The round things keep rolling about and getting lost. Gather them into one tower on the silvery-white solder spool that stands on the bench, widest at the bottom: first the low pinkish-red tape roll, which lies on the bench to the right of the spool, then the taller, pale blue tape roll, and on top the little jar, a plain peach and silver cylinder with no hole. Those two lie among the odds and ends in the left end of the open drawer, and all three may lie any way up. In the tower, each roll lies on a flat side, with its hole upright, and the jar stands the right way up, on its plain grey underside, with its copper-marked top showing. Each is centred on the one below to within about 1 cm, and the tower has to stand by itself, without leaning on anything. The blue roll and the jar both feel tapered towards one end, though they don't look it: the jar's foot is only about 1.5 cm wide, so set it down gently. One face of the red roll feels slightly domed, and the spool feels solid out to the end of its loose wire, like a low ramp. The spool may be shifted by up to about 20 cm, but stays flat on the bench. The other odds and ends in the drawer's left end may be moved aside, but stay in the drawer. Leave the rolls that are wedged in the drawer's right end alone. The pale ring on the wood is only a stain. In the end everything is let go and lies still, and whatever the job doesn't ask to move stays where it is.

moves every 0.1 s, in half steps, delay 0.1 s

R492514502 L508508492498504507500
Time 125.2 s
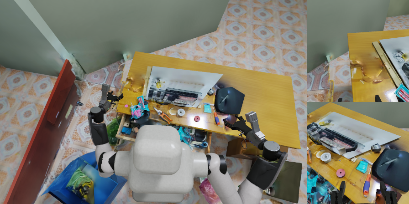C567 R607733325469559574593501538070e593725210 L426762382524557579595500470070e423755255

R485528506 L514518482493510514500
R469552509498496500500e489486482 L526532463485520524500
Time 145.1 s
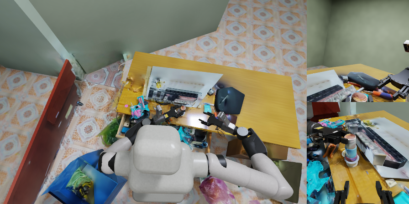C567 R576770340427542553559500581054e625698238 L544765354590492542540480410045e426755273

hold
hold
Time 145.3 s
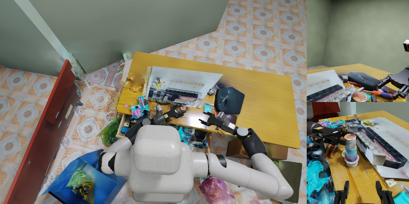C567 R576770340427542553559500581054e625698238 L544766354590492542540480410053e426755273

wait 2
L484500494
L468502485
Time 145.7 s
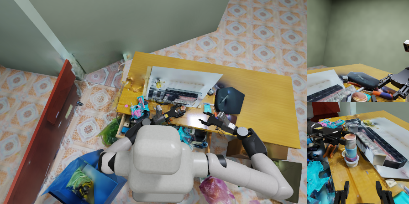C567 R576770340427542553559500581054e625698238 L543765354590492542540480410053e425754273

L443496470500498500500
L429486462
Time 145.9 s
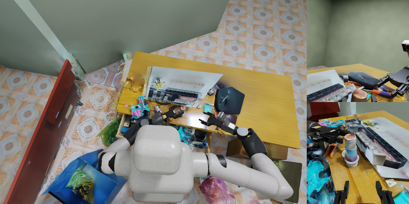C567 R576770340427542553559500581054e625698238 L539765352590491542540480410053e422753271

L437484470
L452484479
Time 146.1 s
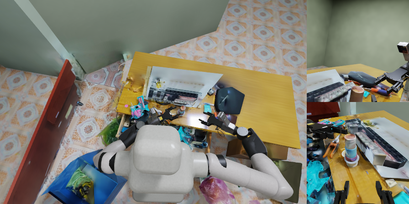C567 R576770340427542553559500581054e625698238 L533764349590491543540480411053e416751267

L474490488
L490498494
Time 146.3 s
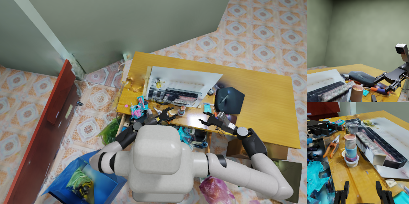C567 R576770340427542553559500581054e625698238 L529762347590492543541480411053e412750265

hold
hold
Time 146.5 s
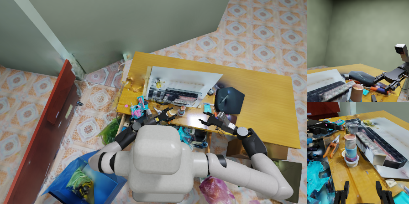C567 R576770340427542553559500581054e625698238 L528762347590492543541480411053e411749265

hold
hold
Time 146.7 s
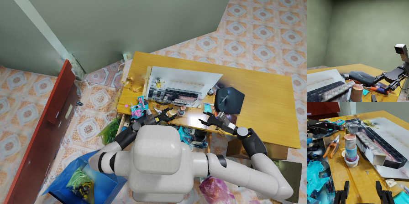C567 R576770340427542553559500581054e625698238 L528762347590492543541480411053e411749265

hold
hold
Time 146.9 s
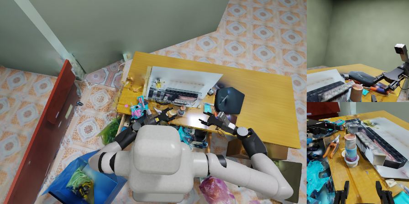C567 R576770340427542553559500581054e625698238 L528762347590491543540480411053e411749265

hold
hold
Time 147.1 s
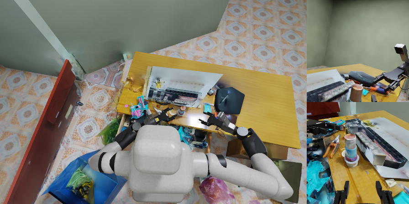C567 R576770340427542553559500581054e625698238 L528762347590491543540480411053e411749265

hold
hold
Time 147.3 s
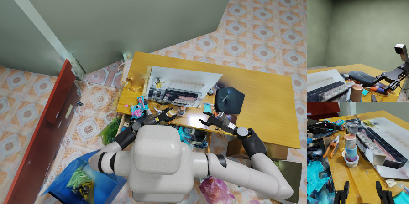C567 R576770340427542553559500581054e625698238 L528762347590491543540480411053e411749265

hold
hold
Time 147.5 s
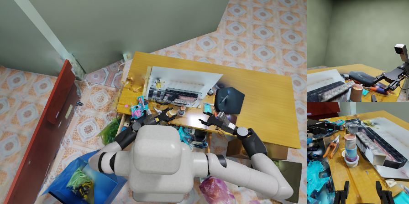C567 R576770340427542553559500581054e625698238 L528762347590491543540480411053e411749265

done
